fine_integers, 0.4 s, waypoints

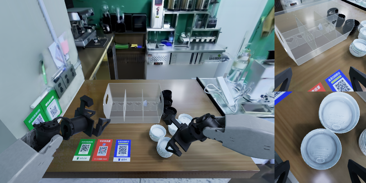R 521 -101 93, 30 40 -87, 77 -64 -3, 89. L 566 216 208, 74 -52 -42, -57 -82 0, 89. Base. Camera 155 60 635, 81 0 -58, 0 -100 0
52144,-10099,9316,-25597,-11873,-6668,8919,56603,21631,20781,22954,-7211,14625,8918,0,0,0

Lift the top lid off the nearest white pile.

52518,-9632,8361,-25609,-11862,-6695,8919,56602,21629,20777,22957,-7219,14625,8904,-4,-3,0
